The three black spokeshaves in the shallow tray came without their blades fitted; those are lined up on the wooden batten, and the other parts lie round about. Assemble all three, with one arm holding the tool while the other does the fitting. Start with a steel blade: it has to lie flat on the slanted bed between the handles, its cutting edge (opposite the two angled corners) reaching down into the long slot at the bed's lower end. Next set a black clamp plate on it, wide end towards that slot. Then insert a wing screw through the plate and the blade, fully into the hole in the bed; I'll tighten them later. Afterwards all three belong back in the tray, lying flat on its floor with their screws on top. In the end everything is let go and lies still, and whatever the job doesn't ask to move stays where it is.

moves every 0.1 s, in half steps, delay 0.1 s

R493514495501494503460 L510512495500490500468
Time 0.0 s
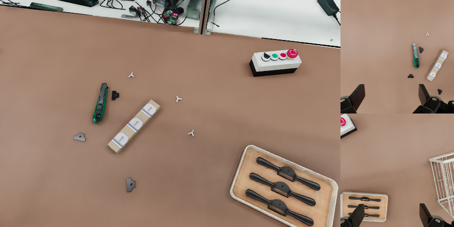C563 R652587325503600495594496466089e627531212 L395576374504600500598496482088e367532260

R485526488502488505460 L518524492500482500468
R467562473509474512460 L544558480500460500471
R452586461511462517460 L560580471497440501480
R441612451516452521464 L578604462497426501490
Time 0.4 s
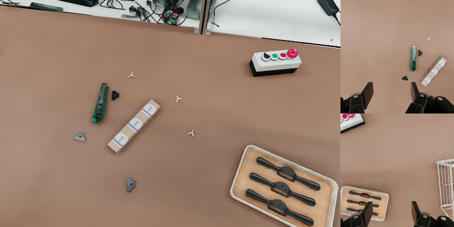C563 R646597321496600498599504483057e626529205 L402586370504600499599496510056e368531257

R437620450518448521474 L580610461499420502500
R435622449522448521483 L581612459499418502500
R436620447523448519493 L581612459499420502500
R435618449527448518500 L582610462500418500500
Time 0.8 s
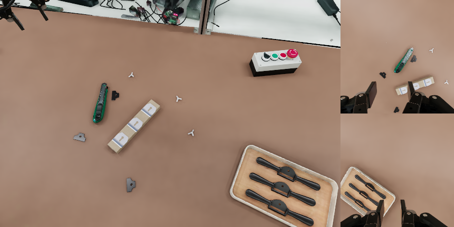C563 R633622310480598507596518524030e627528191 L420609362503600499576499565055e370530253

R435620451528450517500 L579612463501418503500
R435620451531450515500 L579612463499418502500
R433620450531450515500 L581612463499418502500
R435618451533452514500 L581612465499418502500
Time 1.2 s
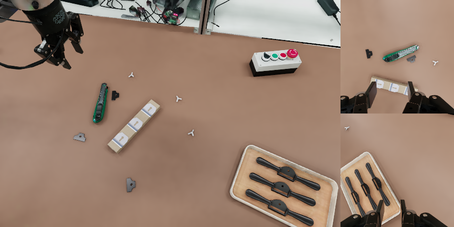C563 R620647299465592516577519561030e629528186 L437632354503600499524500597055e374531256

R437618452536454513500 L579608465501420503500
R463570474523474508500 L550564480501454503500
R465566479523476506500 L550568480502452501500
R457576472528468506500 L558582474500428500500
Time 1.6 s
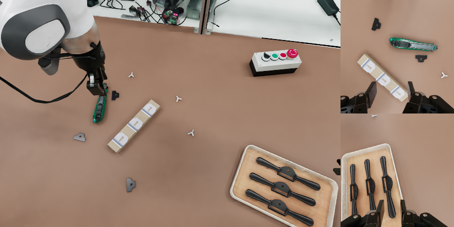C563 R610663292455586522558510580030e631528193 L448649348502600499479501598055e380535263

R459596466526472505500 L587618459501420503500
R472594477518478502500e449506601 L589614464501420503500
R486552497512490502500e461506567 L550564484501442503500e645536427
R497536503506498502500 L556566480504438501500e672554396
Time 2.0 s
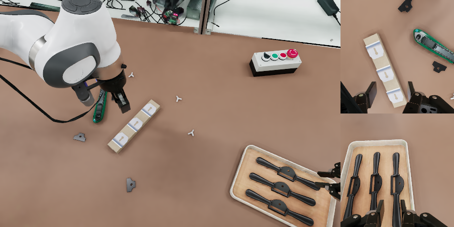C563 R605680287449582525546501589030e627529204 L459666342501600497446503584055e392540265

R498522506 L571582481508432503500e701582375
R498520499 L566582494512444502500e685588382
R499514502 L557570508515456499500e660588392
R496496505 L546536514516474497500e615570405
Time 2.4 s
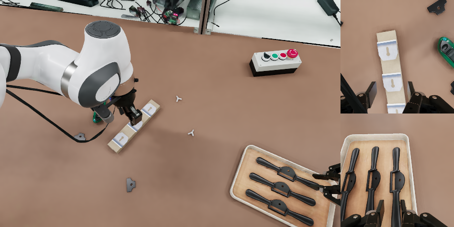C563 R604683287449582526546501589030e622530211 L464681337499600495426502567055e410547257

L528514512511490498500e569548433
L502500507
L489496507
L497494503
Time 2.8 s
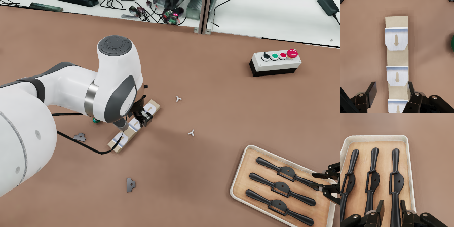C563 R604683288449582526546500589030e622530211 L467683340500600500423500563055e422555247

L504500495
hold
hold
hold
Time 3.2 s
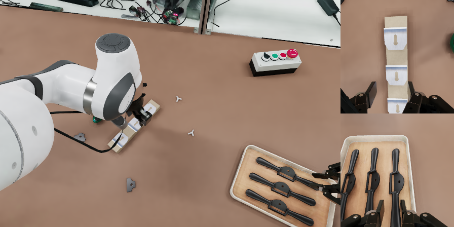C563 R604683287449582526546500589030e622530212 L468683339500600500423500564055e421555247

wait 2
R502516501 L499514504504500501500
R501530503 L497528508505498504500
R501528504 L498526506e533534480
R499522508 L502522505503498503500e534538476
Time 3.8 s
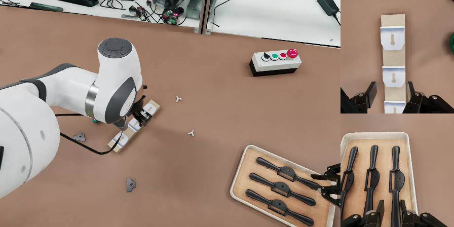C563 R605687287449582526546501589030e620531215 L467687340497600502422497563055e424557246

R499516508 L504516506
R501524504 L501520504503500503500
R501524504 L497516509e524532487
R500514506 L501512504501500503500e525534477
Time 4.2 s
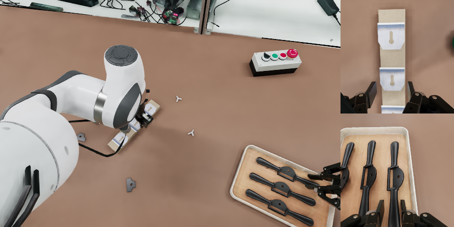C563 R605690288449582526546501589030e616533220 L467690341496600504422494562055e429563243

R501512503 L502514501
R501514503 L504514499
R499518502 L499510504
R499512504 L501508503e514522486
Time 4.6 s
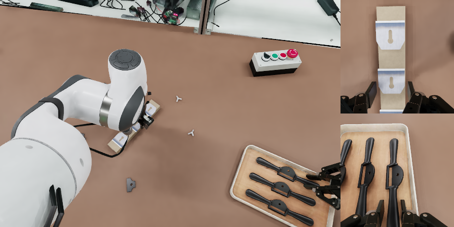C563 R605693288449582526546500589030e615535223 L467693341494600504422493562055e432568241

R499506502 L504506499e516528478
R499502502500500500470 L503502499500500500460
R500502500500500500470 L503500499501500498460
R500502500500500500473 L499496504499500497460
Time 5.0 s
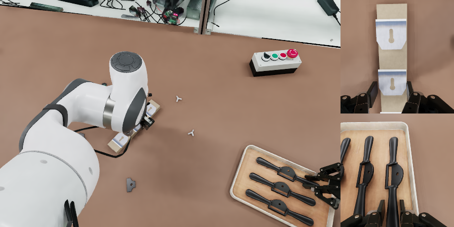C563 R605693289449582526546500589019e614535224 L467694341494600505422492562045e434571239

R502502501500500500481 L500500500498500499460e504506495
R502502501500500500481 L501502498500500500460e505510491
R500502500500500500482 L500500500500500500460
hold
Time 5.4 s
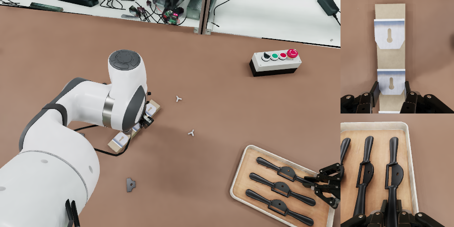C563 R605693289449582526546500589019e614535224 L467694341495600505422493562044e434571239

hold
hold
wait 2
R500484500 L500484500
R500468500 L500468500
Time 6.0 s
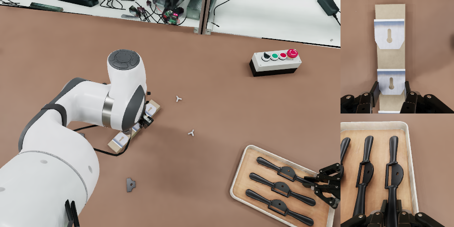C563 R605693289449582526546500589019e615534222 L467693341495600504422494562044e434570238

R490444503 L501458498500516500490
R480430501 L499462497502530501490e490482481
R447454504 L496480499504562501490e488480487
R420480505 L498496499506590502490
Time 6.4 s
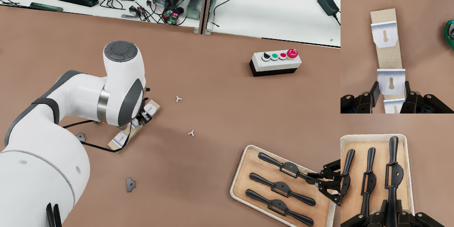C563 R601682290449581527546500589019e618531215 L468685341496600506441493580044e431566237

R392502510 L497504501508604503490
R387502519501498498490 L497500503508608503490
R386494522 L497500501509612505490
R388496521 L499502502510614508490
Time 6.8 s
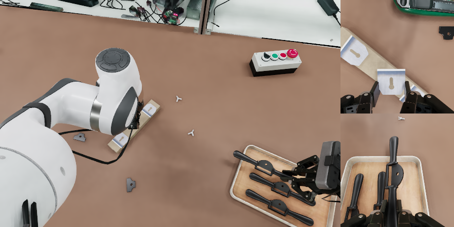C563 R578683292448582525544500590019e611532215 L468685341501599513515487598044e427561238

R387496519 L499502504513616511490
R386498521 L499500502514616514490e461460537
R388496521 L499500502516616514490e460460541
R388496521500500500490 L499500502516612514490
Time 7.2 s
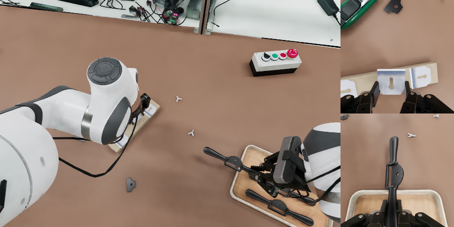C563 R554683295449582525544500590019e600536218 L468686341505598520585485551044e421554243

R390494522 L499500504517610519490
R393496521 L502502501518608521490
R419504518 L505498498520608522490
R442510513 L505498498522606523490
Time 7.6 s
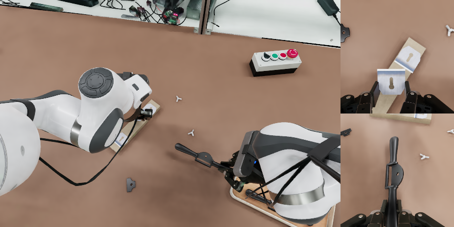C563 R532684298449582525544501590019e590541220 L468686341509596527596500471044e416550248

R478534509 L524496487523606525490
R493550508 L541496474524606528490e485490512
R499546504 L560492462523606530490
R497522508 L564490459524602532490
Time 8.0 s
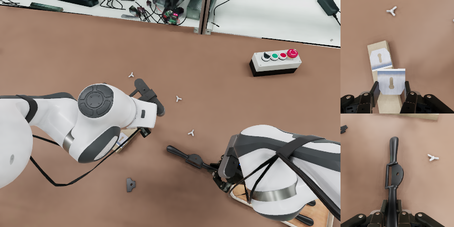C563 R530695299449583524544501590019e583546224 L475685336514593535543526413044e414548250

R495496507 L568492459526600535490
R499500502 L574496454529602536490
L572502460531602537490
L569502463533600539490
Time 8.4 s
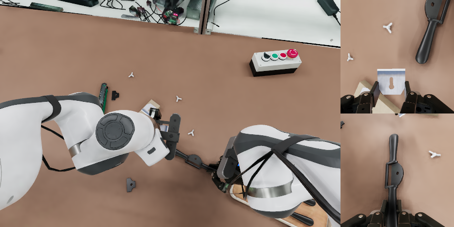C563 R530695299449582525544501590019e582548225 L490684327518589541464545418044e416550245

L571504462532598541490
L573506458534596542490
L572510460535594545490
L570512459536594547490
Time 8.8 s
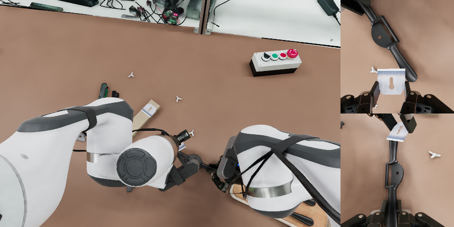C563 R529695299449582525544500590019e582548225 L504686318522585548409536479044e422554240

L569514461534588546490
L564514466533580544490
L545512476525556530490
L531508484515534518490e509512505
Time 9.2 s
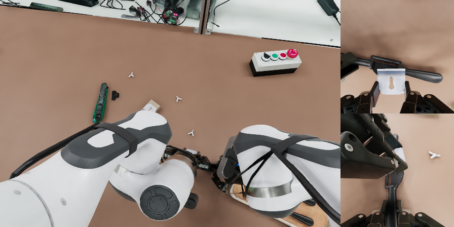C563 R529695299449582525544500590019e581548225 L517689310525581553407504538044e426559236

L513502494505516508490e502502513
L505498504
hold
L501502492
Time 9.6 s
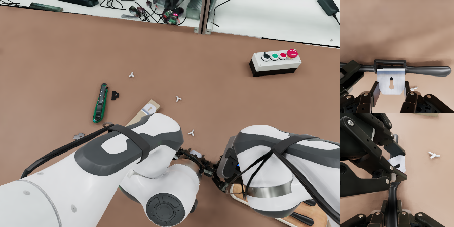C563 R529695299449582525544500590019e581548225 L518689310526580554410500544044e427561237

L502500494
hold
hold
L504504501501500504490
L504510506502500507490
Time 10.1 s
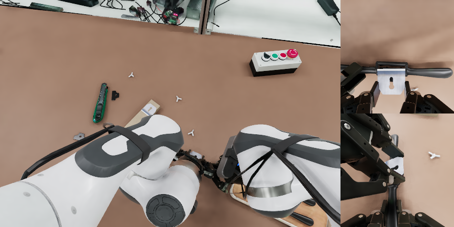C563 R529695300449582525544500590019e581548225 L518689310525580554410499544044e427561237

L506508506502500507490
L506508506
L503512503499500504490
L502514505
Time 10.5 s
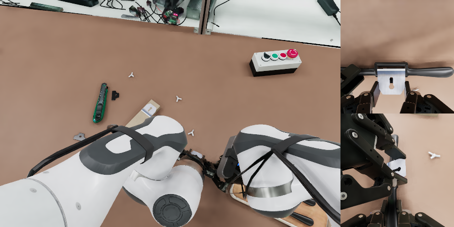C563 R529695299449582525544500590019e582548225 L519691311523581554410496544044e428562239

L504514506
L503508503
L502504501
hold
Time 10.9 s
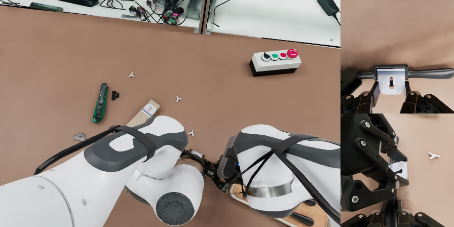C563 R529694299449582525544500590019e582547225 L519692311522581554410495544044e429563239

hold
L502500501500500500514
L503500499500500500509
L503500499500500500509
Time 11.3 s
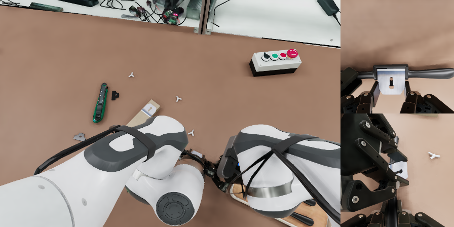C563 R529694299449582525544500590019e582547225 L519692311522581554410495544050e429563239

hold
L498486495
L495470490
L476454479497506508500
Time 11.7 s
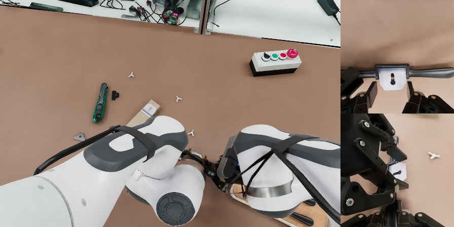C563 R529694299449582525544500590019e582547225 L520690310522581554410495544053e426560240

L459452472495514515500
L424464464483532528500
L400476458476548536500
L389492455472552537500
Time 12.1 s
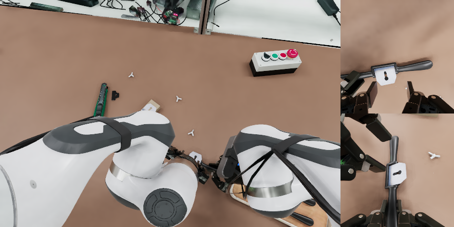C563 R529694299449582525544500590019e582547225 L507683303517589542424485563053e416550244

L424496468481536523500
L433506463481534523500
L454506468487530519500
L418510462475542521479
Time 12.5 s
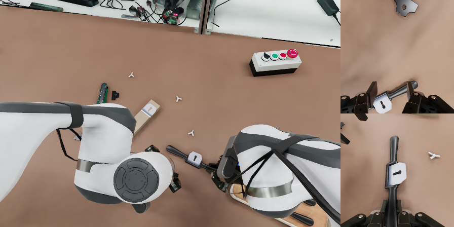C563 R529694299449582525544500590019e582547225 L492684296510596526447483583053e404542252

L397514456470560523479
L386532446464560523482e389502647
L393532455465564519491e358536710
L414522461471556515500e361546701
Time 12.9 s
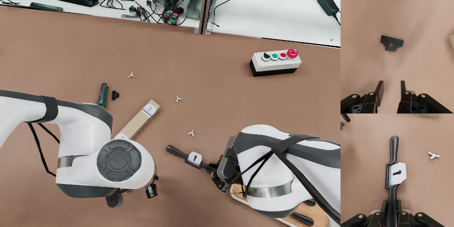C563 R529695299449582525544500590019e582547225 L477689291502599512469490594032e396541263

L440502466475548506500e365546679
L469474487482536498500e376534638
L487460500489524494500e396522594
L498464506496514492500e427514554
